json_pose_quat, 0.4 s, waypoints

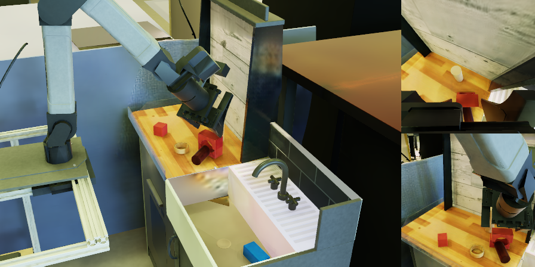R 372 -3 169, 64 33 -70, 47 -88 1, 74. Camera -40 -1031 761, 31 82 -48, 93 -36 0
{"arm": {"position": [0.372, -0.003, 0.169], "rotation": [0.089, -0.894, -0.224, -0.377], "gripper": 0.074}}

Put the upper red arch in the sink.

{"arm": {"position": [0.372, -0.003, 0.144], "rotation": [0.094, -0.901, -0.219, -0.363]}}
